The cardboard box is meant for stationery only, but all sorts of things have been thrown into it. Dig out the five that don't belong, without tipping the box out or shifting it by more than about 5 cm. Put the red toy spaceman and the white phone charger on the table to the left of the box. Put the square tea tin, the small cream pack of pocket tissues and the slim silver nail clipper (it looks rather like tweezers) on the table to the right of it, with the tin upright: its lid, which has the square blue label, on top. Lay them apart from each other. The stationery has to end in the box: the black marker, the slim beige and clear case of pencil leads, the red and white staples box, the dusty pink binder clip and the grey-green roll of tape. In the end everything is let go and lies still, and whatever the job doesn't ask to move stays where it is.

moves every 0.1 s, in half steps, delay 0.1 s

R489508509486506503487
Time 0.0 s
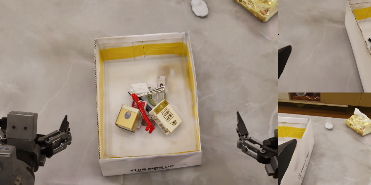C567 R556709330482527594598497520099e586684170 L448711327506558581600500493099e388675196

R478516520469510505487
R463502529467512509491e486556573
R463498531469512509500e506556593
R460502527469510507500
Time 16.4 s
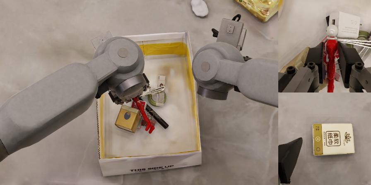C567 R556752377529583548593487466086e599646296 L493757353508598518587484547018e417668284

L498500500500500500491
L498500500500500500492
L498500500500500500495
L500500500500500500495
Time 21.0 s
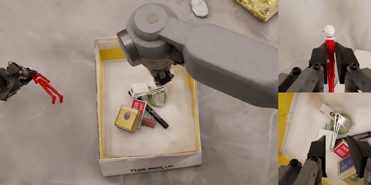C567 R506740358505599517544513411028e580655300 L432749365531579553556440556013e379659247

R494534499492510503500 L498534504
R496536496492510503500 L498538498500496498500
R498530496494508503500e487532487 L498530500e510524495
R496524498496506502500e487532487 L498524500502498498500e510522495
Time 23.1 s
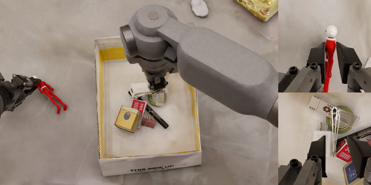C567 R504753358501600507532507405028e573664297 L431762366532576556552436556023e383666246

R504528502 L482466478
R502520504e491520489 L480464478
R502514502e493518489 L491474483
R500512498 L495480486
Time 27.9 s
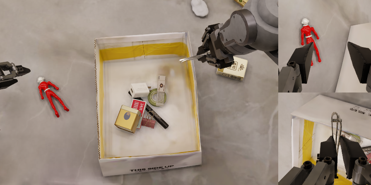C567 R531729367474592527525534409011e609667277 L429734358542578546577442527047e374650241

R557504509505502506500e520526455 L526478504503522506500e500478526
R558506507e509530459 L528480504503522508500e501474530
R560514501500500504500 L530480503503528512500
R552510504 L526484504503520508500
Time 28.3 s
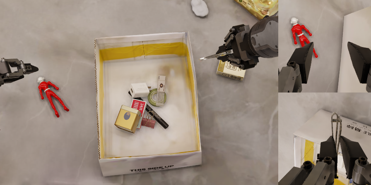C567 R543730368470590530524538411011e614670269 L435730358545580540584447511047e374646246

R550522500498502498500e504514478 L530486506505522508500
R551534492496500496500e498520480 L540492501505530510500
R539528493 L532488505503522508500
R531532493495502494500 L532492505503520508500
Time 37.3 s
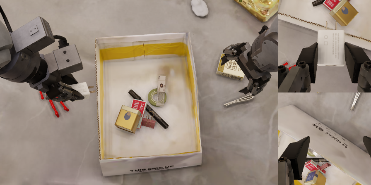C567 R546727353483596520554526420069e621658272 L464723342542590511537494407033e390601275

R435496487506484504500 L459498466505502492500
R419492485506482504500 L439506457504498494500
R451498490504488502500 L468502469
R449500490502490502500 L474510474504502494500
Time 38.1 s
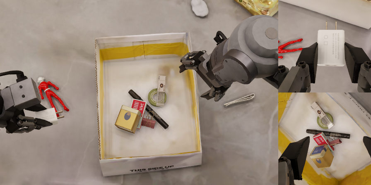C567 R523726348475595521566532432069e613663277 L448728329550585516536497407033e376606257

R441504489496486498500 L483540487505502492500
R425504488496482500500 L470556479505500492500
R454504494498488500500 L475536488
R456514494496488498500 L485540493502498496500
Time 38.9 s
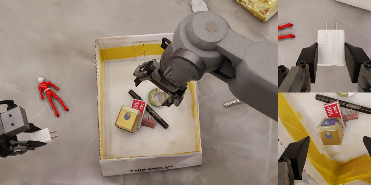C567 R500731343474596508581526448069e596664288 L442746324557580521536499407033e375617257

R470544496488482497500 L494556499502500496500e507542517
R482528498492490497500 L496534504
R490524501494490499500 L497526508
R492526499494490499500 L501524508504500498500
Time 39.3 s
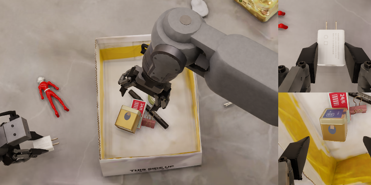C567 R494738341475597498587522457069e588665292 L441757323558578522536499407033e377624261

R492528499494492499500 L500524502
R492522497494492499500 L496520500
R494518499496494500500 L500514504
R494516499496494500500 L501512506502500498500
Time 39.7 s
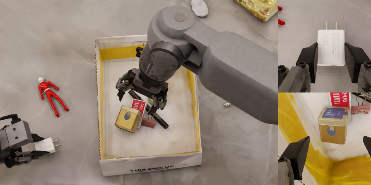C567 R493742341476597493590520461069e584666293 L441761323559578522536500407033e378627263

R494516499496494500500 L502512504
R494516501496496500500 L498514502
R494514499496496500500 L500510504
R496508500 L501504506
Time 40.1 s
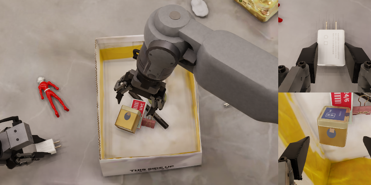C567 R492745340476597489592518464069e582666294 L441764323559577523536500407033e379629264

L501500506
L502498504
hold
hold
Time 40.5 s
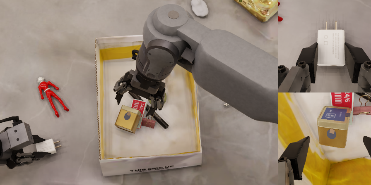C567 R492746340477596488592518465069e581666294 L441764324559577523536500407033e379629264

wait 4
R496520500498508498500 L500500500500500498520
R494542499496516498500 L500500500500500498520
R497548494498512498500 L494478499500500500515
R501540492 L494458498
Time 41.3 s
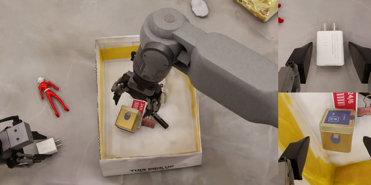C567 R490750341476597489590517459069e579667293 L441763324560577523536500407050e379629264

R497528494 L496452500
R496520496 L500468496
R498516496 L500476496
R498514498 L498478496
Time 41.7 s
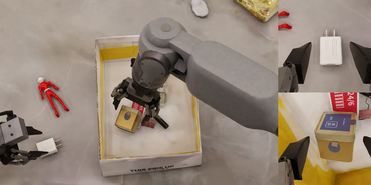C567 R489755340477597489589517458069e578669292 L440756324560576524536501407052e376624259

R500512496 L498480496
R500512496 L498482498
R500510498 L498484496
R500510498 L498486498
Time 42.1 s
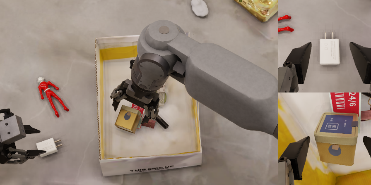C567 R489757340477597489589517458069e577670292 L440752324560576524536501407052e375622257

R500510498 L498486498
R500510496 L498488498e491500483
R500506496 L498494498e493504485
R502504498
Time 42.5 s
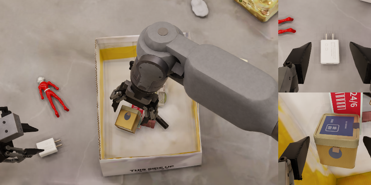C567 R489758340477597489589517458069e577670292 L439749324560577524536501407052e374622254

hold
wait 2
R500502498498500500494
R500500498500500500494
R500500500500500500487
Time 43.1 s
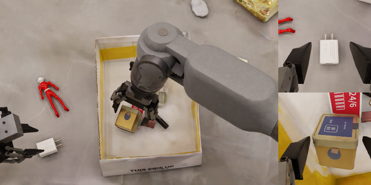C567 R489759340477597489589517458066e576670292 L439749323560576523536500407052e373622254

R500500500500500500487
R500500500500500500487
R500500500500500500487
R500500500500500500487
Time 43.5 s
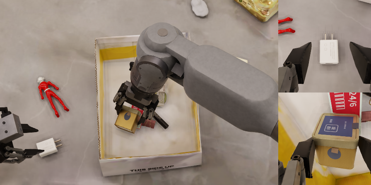C567 R489759339477597489589517458052e576670292 L439749323560576523536500407052e373622254

R500500500500500500494
R500500500500500500494
R502484502500500500494
R506468502500500500504
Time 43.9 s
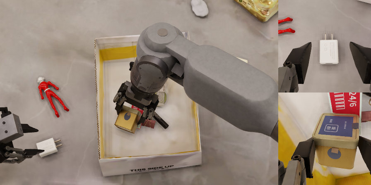C567 R489758339477597488589516458051e577670292 L439749323560576523536500407052e373622254

R509442509500500500504
R509424511
R509408513
R511404511
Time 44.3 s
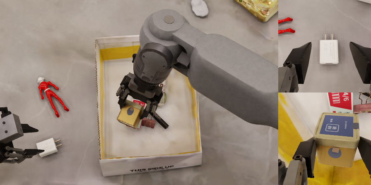C567 R491747340478597487589515458050e580667294 L439749323560576523536500407052e373622254

R511400513e519476510
R511400513e515476509
R503438508
R499476508
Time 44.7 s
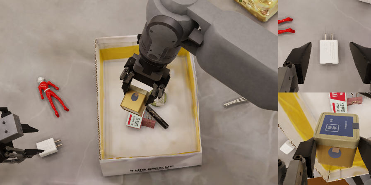C567 R494728342477597488589516458050e583662296 L439749323560576523536500407052e373622254

hold
hold
R512488499516498503500
R522476498534494505500
R529472490540492503500
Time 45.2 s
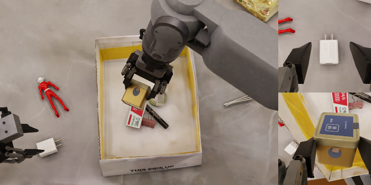C567 R497726343476597500589522461050e590661293 L439749323560576523536500407052e373622254

R523472484538490505500
R529478484538492505500e583480463
R537484485538494503500e586474459
R544488482538492501500
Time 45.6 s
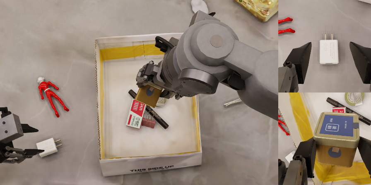C567 R503722343473594523590533471050e604660286 L439749323560576523536500407052e373622254

R546490480538492503500
R552496478538494503500
R554496476538494501500
R556498475536496499500
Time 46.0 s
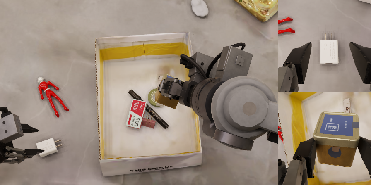C567 R513719342471582548590541485050e620657273 L439749323560576523536500407052e373622254

R558500475536496499500
R562504475534496499500
R568506474534496497500
R544506480518498498500e531486444
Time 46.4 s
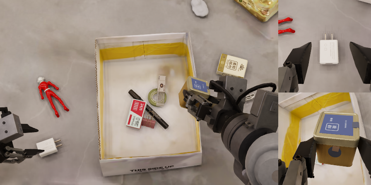C567 R528718339470563572591542501050e634652256 L439749323560576523536500407052e373622254

R544508480516500497500e524486448
R557494491528498496500
R558510483521500494500
R556514483519500494500
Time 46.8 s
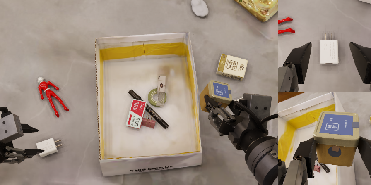C567 R537718337471554579592539507050e639648246 L439749323560576523536500407052e373622254

R561510485525498492500
R570520484521500490500
R563532485517500487500
R563540487517498485500
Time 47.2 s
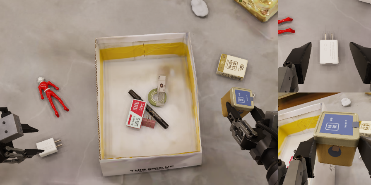C567 R550720334473540588594531515050e642644239 L439749323560576523536500407052e373622254

R567548486517498485500
R545534492511500489500e502508478
R531544495507500489500e496522482
R526552498509498489500
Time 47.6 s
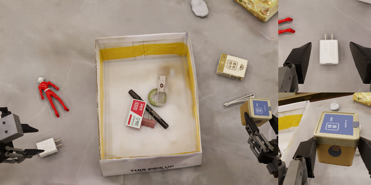C567 R558727332475534591596523518050e643645236 L439749323560576523536500407052e373622254

R537572495507498487500
R526550496505498490500
R514554497501498490500
R508564501499498490500e485542489
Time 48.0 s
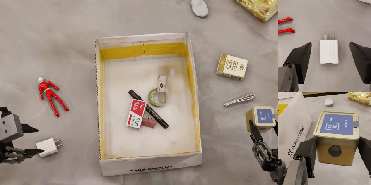C567 R563737332476531592597514521050e641651236 L439749323560576523536500407052e373622254

R508574499497498488500e481548484
R512552501499500490500
R506540502499500492500
R502540502499498494500
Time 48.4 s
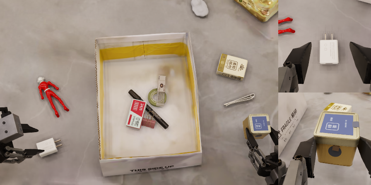C567 R564749331477535591597508522050e638658234 L439749323560576523536500407052e373622254

R502538502499498494500
R504532500499498494500e489522485
R502524500e492520481
R504518502498500498500
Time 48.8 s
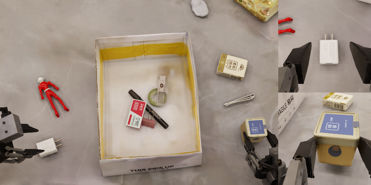C567 R564756331476537590597505523050e636662234 L439749323560576523536500407052e373622254

R502516502
R500514502500500496500
R500514502
R500516502498500498500
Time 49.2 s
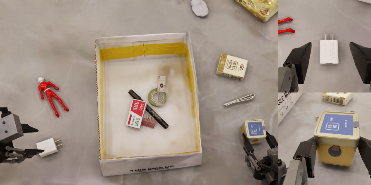C567 R564759331477537590597503523050e635664233 L439749323560576523536500407052e373622254

R500512500e495510486
R500504500e497508484
hold
hold
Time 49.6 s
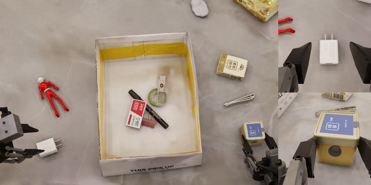C567 R564761331477539589597503523050e634665231 L439749323560576523536500407052e373622254

hold
R500500502500498498520
R500500502500500500520
R500500502500500500515
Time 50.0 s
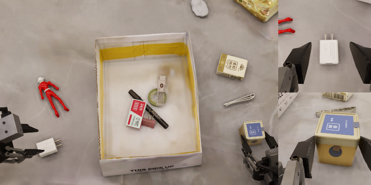C567 R564761331477539589597502524059e634665231 L439749323560576523536500407052e373622254

R500500500500500500505
hold
hold
hold
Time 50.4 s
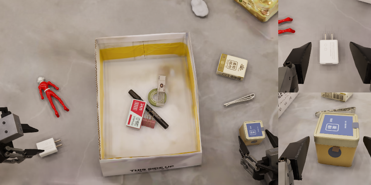C567 R564761331477539589597502524069e634664231 L439749323560576523536500407052e373622254

R503468486
R508436473
R507420464
R503420462
R498452478e518464481
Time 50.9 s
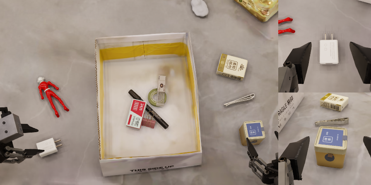C567 R567749326478539590597502523069e639656229 L439749323560576523536500407052e373622254

R495482492e505492486
R496496498
hold
hold
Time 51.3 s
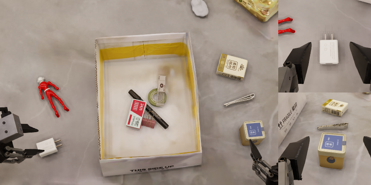C567 R567745324477539589597502524069e641652227 L439749323560576523536500407052e373622254

hold
hold
hold
hold
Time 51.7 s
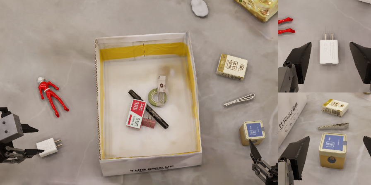C567 R566745324477539589597502524069e641652227 L439749323560576523536500407052e373622254

hold
hold
hold
hold
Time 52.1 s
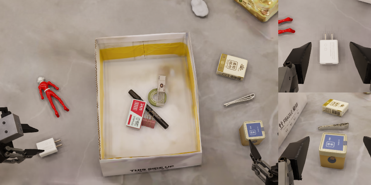C567 R566745324477539589597502524069e641652227 L439749323560576523536500407052e373622254

hold
hold
hold
hold
